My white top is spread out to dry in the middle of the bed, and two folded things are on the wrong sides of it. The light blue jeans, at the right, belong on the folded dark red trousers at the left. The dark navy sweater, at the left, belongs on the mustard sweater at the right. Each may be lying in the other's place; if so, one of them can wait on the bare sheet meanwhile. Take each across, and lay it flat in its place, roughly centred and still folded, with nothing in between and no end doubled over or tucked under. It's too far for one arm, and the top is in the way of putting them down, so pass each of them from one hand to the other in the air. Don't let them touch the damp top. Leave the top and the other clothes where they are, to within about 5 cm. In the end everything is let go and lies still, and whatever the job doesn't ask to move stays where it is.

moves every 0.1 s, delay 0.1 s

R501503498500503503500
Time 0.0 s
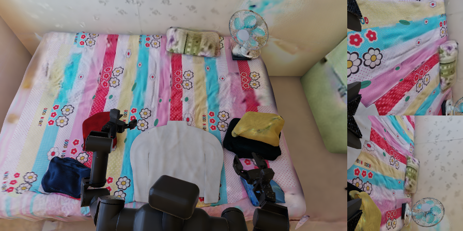C561 R594752333483527595599501517082e581768203 L435785402532556576593497463083e411768279

R502505496500505506500
R503509492499508511500e482500490
R506511490499511513500e477499487
R509515488499513514500
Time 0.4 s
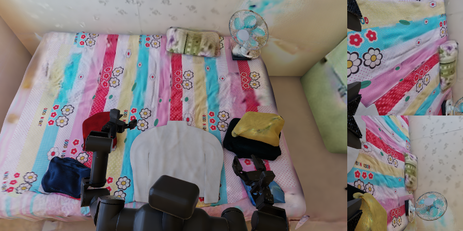C561 R595755331488525596599513508082e575769202 L435785402532556576593497463083e411768279

R507514488499513515500
R506513489499513515500e479492483
R507511490499513514500e494478468
R506519487497512514495
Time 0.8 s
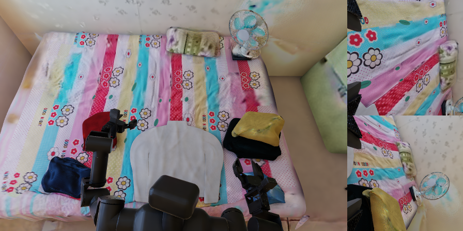C561 R598759327501525597594534490082e564768197 L435785402532556576593497463083e411768279

R505518487498511514495
R505517488499512515494e497473471
R505518487498512515500e499473474
R502519487498511516500
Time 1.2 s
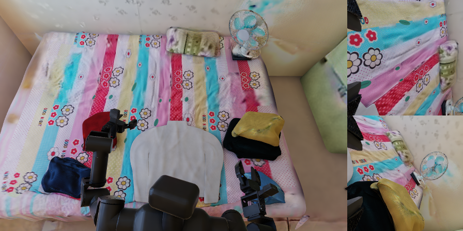C561 R601765322513528595581552474077e563758185 L435785402532556576593497463083e411768279

R504517488498512515500
R505517488498512515500e499482486
R504516489499512515500e501482486
R503517488498512515500
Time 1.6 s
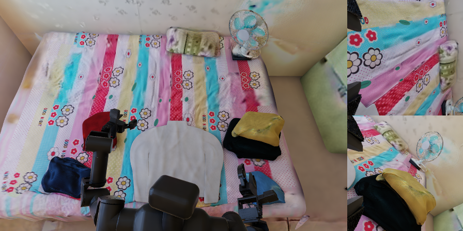C561 R603770318522533592565566461076e561752179 L435785402532556576593497463083e411768279

R502517488498512516500
R504515489499512515495e500489493
R503514489499512515495e502489493
R502515489499511515495
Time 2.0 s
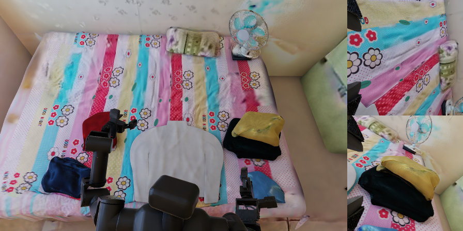C561 R605777313531541586538577449074e560747176 L435785402532556576593497463083e411768279

R502514489499511515500
R505514489499512514500e501495497
R504514489499512514500e504496497
R502514489499512515500
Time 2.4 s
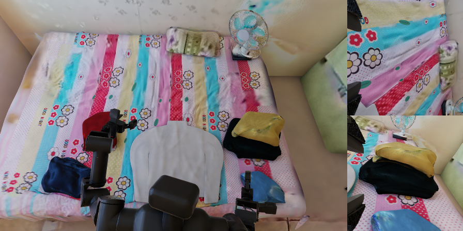C561 R608783308536550579511582444070e559746175 L435785402532556576593497463083e411768279

R503514489499512515500
R504512490500512515500e504501500
R504512490500512515500e508500500
R503513490499512514495
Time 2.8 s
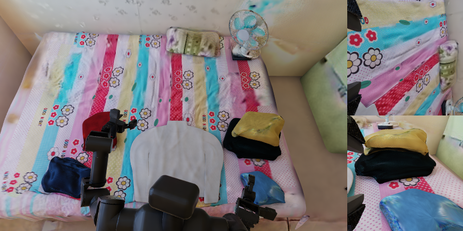C561 R609789303537559572483580443070e559746176 L435785402532556576593497463083e411768279

R503513490499512514495
R503512491500512515494e507504503
R505512490500512515500e514503502
R504513490499512514500
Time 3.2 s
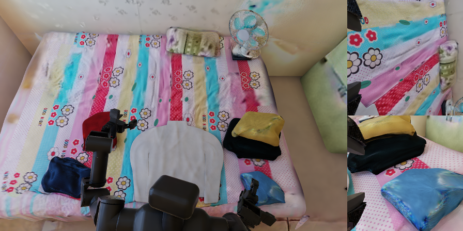C561 R611795299536568564456573448065e559749177 L435785402532556576593497463083e411768279

R504512490499512514500
R504512491500512514500e511506505
R507512489500513514500e517504504
R505512490499512514500
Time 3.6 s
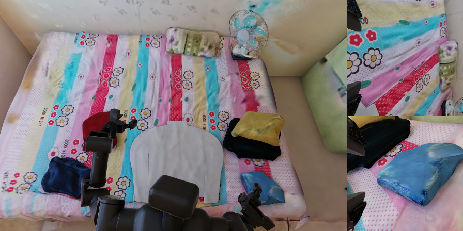C561 R613800294531576557433560457064e562752179 L435785402532556576593497463083e411768279

R506510491499511513500
R505506495500507508500e514501503
R505505495500506506495e518496499
R504505494499506506495
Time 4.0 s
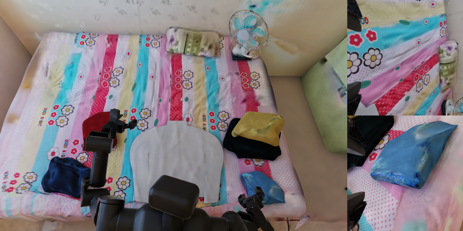C561 R614804291525581553419547466064e566754182 L435785402532556576593497463083e411768279

R504505495499506506500
R503505496500505505500e512498501
R502504497500504504500e514494498
R503503495499503503500
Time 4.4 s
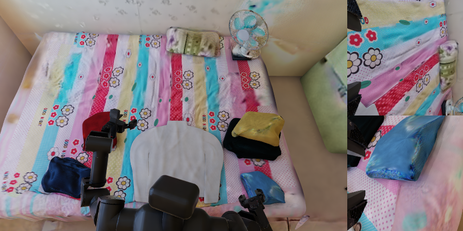C561 R615807289522584550412540472059e569754182 L435785402532556576593497463083e411768279

R503503497500504504500
R503504496500504505500
R502502498500502503500e507498500
R502500499e508496498
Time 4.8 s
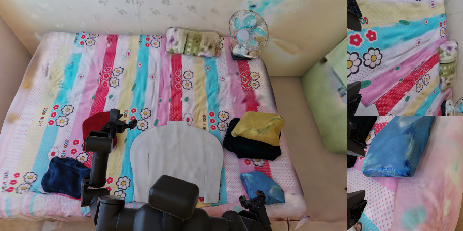C561 R615808288519585549409534476059e571754183 L435785402532556576593497463083e411768279

R502499499
hold
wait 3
R501505501
R502509503
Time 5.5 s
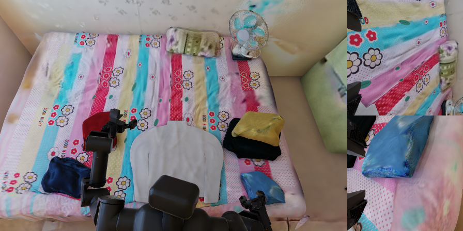C561 R616808288519585549409534476059e573754183 L435785402532556576593497463083e411768279

R502519506
R502524508500501500500e509504505
R501518505e511500503
R502514504
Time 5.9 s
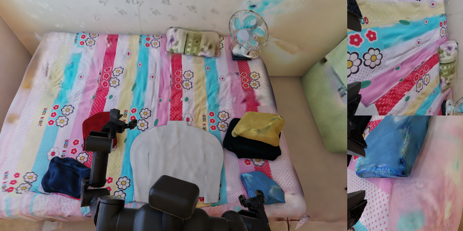C561 R617815290520585549409535477059e574755184 L435785402532556576593497463083e411768279

R502514505
R501514506
R500510504e510499502
R500508504e512497501
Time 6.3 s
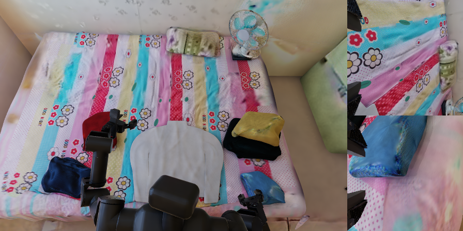C561 R618820292520585549409534478059e576756186 L435785402532556576593497463083e411768279

R502507502
R501507502
R501506504
R500505503
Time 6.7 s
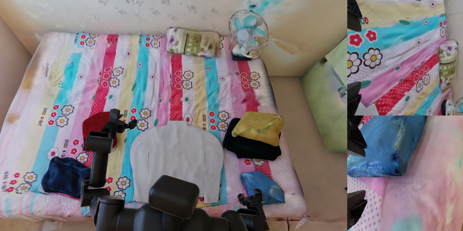C561 R618822293520585548409535477059e578756186 L435785402532556576593497463083e411768279

R500505503e509498502
R500506503e510498502
R501504501499500499460
R499502500499500500460
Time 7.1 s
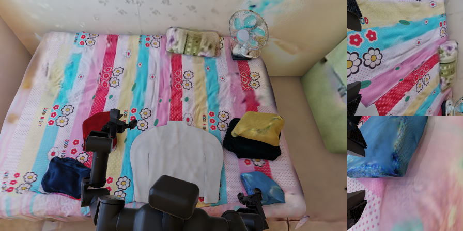C561 R619824294520585549409535478056e581756187 L435785402532556576593497463083e411768279

R499500501500500500460
R498502500500500501467
R495505499499499502477
R493506498499499503488
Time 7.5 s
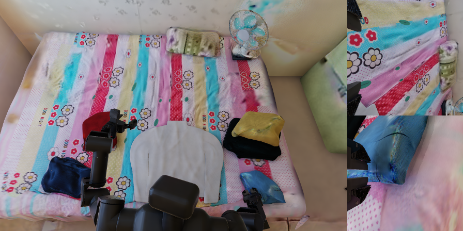C561 R620823295523584549410537478012e581756188 L435785402532556576593497463083e411768279

R494506497499500502491
R494506497499500502491
R494506497499500502491
R494506497
R494506497
R494506497
R494506497
R494506497
R494506497
R494506497
R494506497
R494506497
R494506497
R494506497
R494506497
R494506497
R496499498499500500491
